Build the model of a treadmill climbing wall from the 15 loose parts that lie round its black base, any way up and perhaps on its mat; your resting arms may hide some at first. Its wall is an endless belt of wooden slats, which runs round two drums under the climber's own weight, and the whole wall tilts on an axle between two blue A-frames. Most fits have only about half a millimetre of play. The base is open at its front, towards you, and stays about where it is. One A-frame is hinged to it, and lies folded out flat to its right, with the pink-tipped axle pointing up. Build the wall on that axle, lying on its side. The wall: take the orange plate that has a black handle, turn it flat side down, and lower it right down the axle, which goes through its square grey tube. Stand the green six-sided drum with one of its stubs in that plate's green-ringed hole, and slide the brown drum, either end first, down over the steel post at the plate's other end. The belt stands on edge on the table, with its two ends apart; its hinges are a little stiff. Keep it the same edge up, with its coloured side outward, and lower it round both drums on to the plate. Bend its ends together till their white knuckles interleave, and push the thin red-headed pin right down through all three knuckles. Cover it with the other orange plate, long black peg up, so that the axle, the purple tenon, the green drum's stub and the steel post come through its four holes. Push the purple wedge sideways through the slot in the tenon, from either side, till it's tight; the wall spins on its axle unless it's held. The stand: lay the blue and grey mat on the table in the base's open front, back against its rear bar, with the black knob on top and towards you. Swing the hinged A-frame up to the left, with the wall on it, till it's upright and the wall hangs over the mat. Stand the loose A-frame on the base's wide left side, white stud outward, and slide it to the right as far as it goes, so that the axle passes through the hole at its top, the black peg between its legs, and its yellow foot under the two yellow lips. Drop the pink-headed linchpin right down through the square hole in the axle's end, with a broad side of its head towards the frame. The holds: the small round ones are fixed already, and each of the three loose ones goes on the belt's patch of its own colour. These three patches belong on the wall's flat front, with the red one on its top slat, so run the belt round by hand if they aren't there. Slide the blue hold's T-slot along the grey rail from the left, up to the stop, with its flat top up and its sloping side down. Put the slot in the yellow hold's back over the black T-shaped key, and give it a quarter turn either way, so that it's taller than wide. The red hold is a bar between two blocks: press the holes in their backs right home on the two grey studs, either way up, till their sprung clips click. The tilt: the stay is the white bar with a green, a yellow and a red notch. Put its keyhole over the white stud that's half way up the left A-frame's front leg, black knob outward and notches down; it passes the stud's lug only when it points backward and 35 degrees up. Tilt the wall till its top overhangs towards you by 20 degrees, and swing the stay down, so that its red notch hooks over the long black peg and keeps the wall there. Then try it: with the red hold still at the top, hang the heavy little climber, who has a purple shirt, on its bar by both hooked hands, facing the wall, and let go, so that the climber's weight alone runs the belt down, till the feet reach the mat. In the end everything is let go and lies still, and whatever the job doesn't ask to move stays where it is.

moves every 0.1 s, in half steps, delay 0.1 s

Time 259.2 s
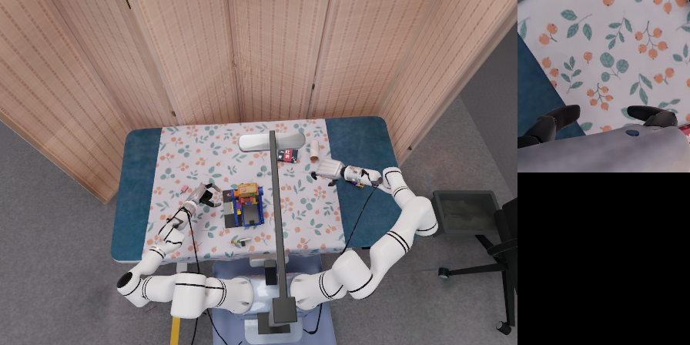C563 R566795391489598484412498548052e615711319 L451810380594533509483520597057e398751280

L461454520483488519500
L447444525477482525500
L440452528480480528500
L437466527482478528500
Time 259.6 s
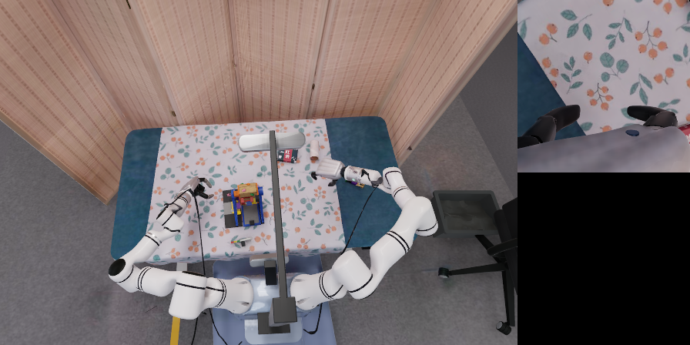C563 R566795391489598484412498548052e615711319 L443801385587547513470529591043e395740289

L459484517489486517500
L458498519493486517500
L442514521491478522500
L455510516494484519500
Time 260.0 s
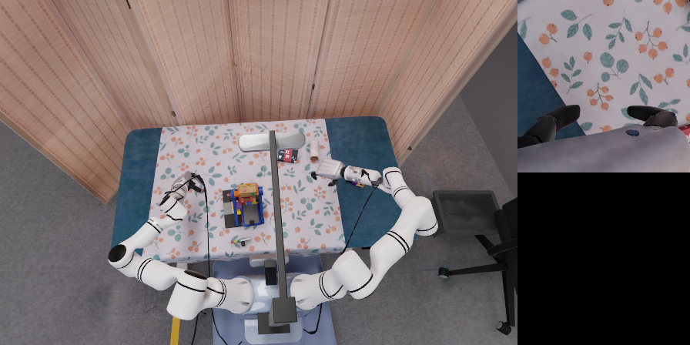C563 R566795391489598484412498548052e615711319 L432799389578560520455531584043e396734298

L465522515497486516500
L455538518496482518500
L455538516496482518500
L460542514499484515500
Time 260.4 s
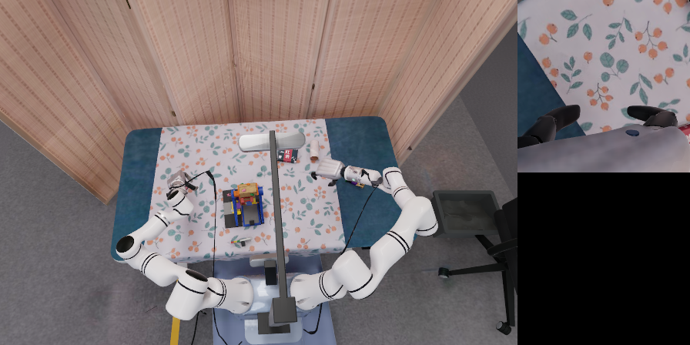C563 R566795391489598484412498548052e615711319 L423804393566570527441527576043e400736305

L459550515500482517500
L456554514500480519500
L461554516502482518500
L462556512502482518500
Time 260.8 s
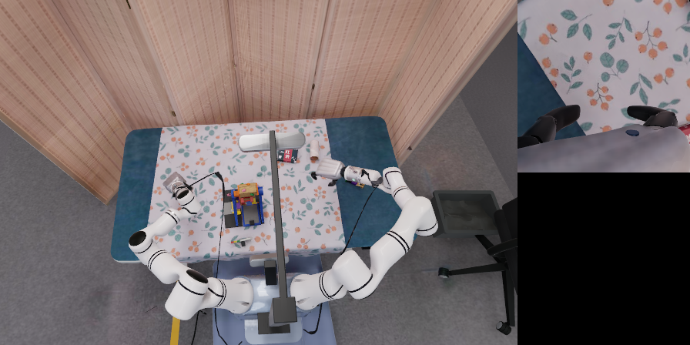C563 R566795391489598484412498548052e615711319 L414814396553577536428518567043e406742310

L467550510503484516500
L481532507501490510500
L485526505503492508500
L485524505505492509500
